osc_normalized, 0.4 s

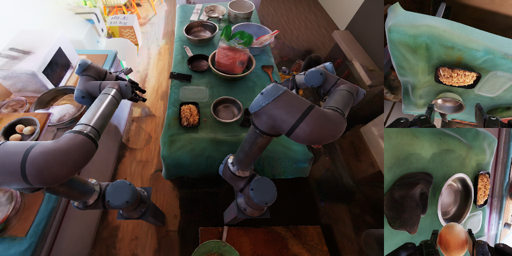R 533 -426 591, 21 68 -70, 0 72 69, 42. L 482 244 654, 8 -70 -71, 98 19 -8, 59. Camera -194 -15 1405, 53 1 -85, -1 -100 -2

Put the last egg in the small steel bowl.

[-0.082, 0.714, 0.048, 0.174, 0.008, 0.000, 0.42, 0.059, -0.671, -0.042, -0.158, -0.060, -0.113, -0.37]
